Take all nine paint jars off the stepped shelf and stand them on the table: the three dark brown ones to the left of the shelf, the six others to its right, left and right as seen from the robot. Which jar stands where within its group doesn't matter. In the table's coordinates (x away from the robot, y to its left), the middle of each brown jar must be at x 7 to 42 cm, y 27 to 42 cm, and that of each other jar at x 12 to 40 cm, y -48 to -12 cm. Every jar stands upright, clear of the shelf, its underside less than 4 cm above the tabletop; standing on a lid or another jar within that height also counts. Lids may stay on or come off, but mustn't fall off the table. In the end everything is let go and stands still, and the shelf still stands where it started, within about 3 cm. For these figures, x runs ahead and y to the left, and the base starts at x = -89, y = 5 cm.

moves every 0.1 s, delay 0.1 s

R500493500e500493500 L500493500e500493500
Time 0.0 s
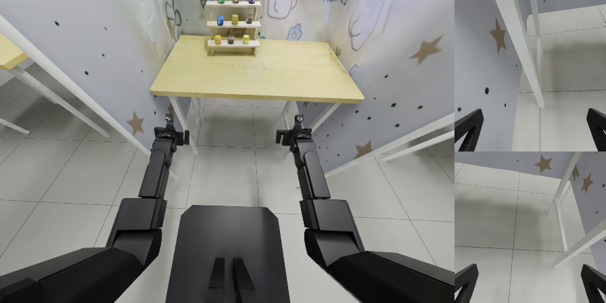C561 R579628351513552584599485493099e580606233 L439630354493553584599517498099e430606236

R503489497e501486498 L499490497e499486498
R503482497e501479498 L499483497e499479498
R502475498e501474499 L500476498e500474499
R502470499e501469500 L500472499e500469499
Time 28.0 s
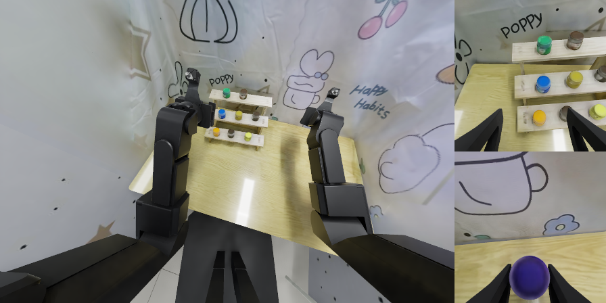C562 R595609347534561572590500457034e586602240 L487578337520552583597501476060e452606244

R510571490496505503500 L559507548488498501500e530476562
R508560491495503501500 L552508547491499505500
R506550492495502502500 L554508544493499502500
R504536494497501502500 L547508533495501501500e518476538
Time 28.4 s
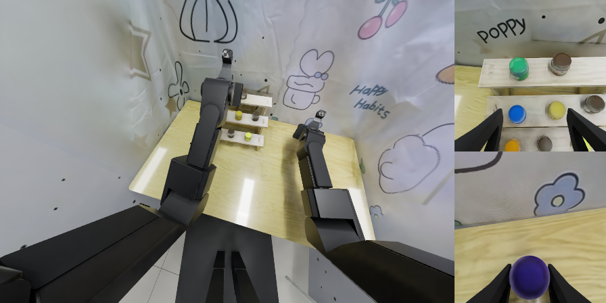C562 R597630346536562570589500454034e583604236 L507579355515561577598500481060e464598264

R504530493498501501500 L536508527496501501500e503478534
R503523493 L519507521499501503500
R501521492497502502500 L512507516499500503500
R501514494498502502500 L508505507e496491512
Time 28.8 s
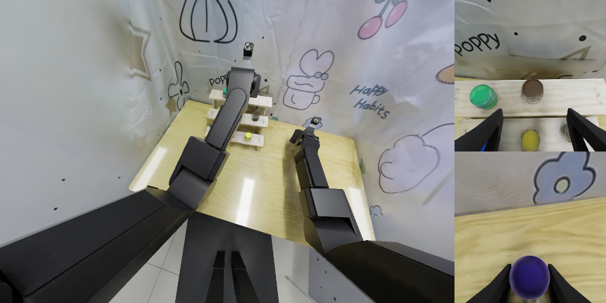C562 R598637345536563569589500454034e582604236 L517581363515563576598500481060e469591274

R501509495 L507500503e494493510
R503505496 L503497502
R502504496 L495501503
R502504496 L497501502
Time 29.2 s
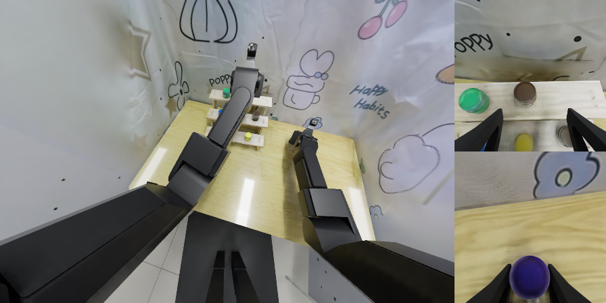C562 R598638345536563569589500454034e581604236 L520580363516563576598499480060e469590276

R501504497 L498501502
R500503497 L498500502
R501502497
hold
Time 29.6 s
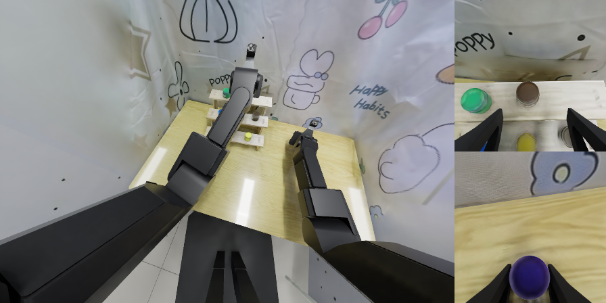C562 R598639344536564568588500453034e581604235 L519581364515564576598500480060e468590276

hold
R500498501
hold
R500498501
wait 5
R500499500500500500527 L501508507
R500499500500500500527 L502517514
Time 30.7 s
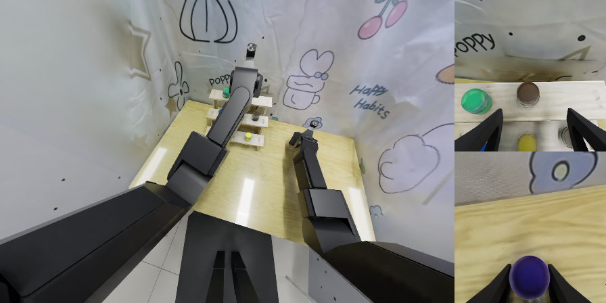C562 R598639344536564568588500453042e581604235 L520581365516563576598500479060e468589277

R500499500500500500518 L500528519e490492511
L500532521e489489514
L495521516499500504500
R500498500 L499518510
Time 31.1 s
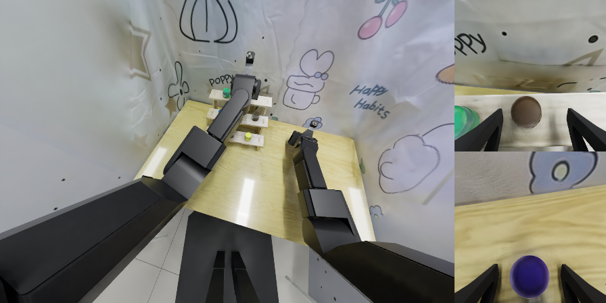C562 R598639344536564568588500453060e581604235 L520591372516564576598500480060e466587281

R499497499 L503514510
R498489497 L502510507499500500495e495492509
R497483495 L502504502499499500495e493492509
R496474494 L499497502502500502490
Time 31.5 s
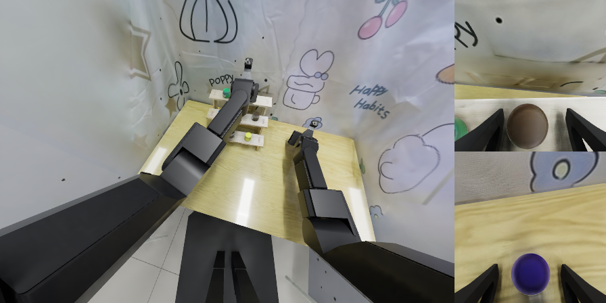C562 R597637343535565567588501453060e581605234 L521595375516564575598499479056e465585283

R496474493 L499498501501500500490
R496475494 L500500499500500500490
R497479495 L501500499500500500490e493494505
R497487496 L501500499500500500490e492493507
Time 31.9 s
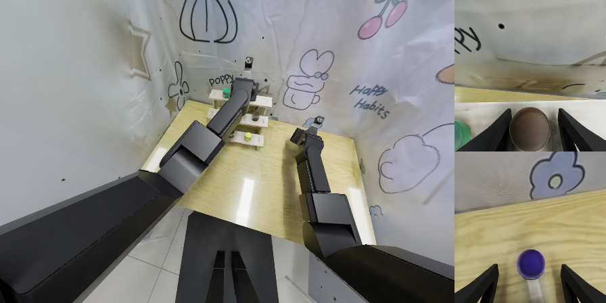C562 R596630341535565567588502452060e581605233 L522596374517564575598498480039e463584284

R498490497 L498497501501501502490
R498490496 L499496501501500500490
R497489497 L500497501500499499495
R498489497 L500498500500499500495
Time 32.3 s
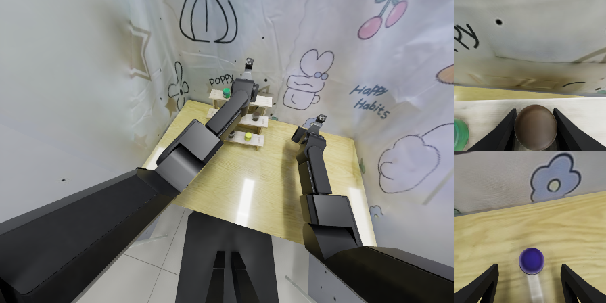C562 R595627340535565568588503452060e581605232 L521595375516564575598500479034e461583286

R499489497 L501498500500500500495e492492508
R499489496 L502498500500501500505e491491508
R499490497 L498498501
R499494498
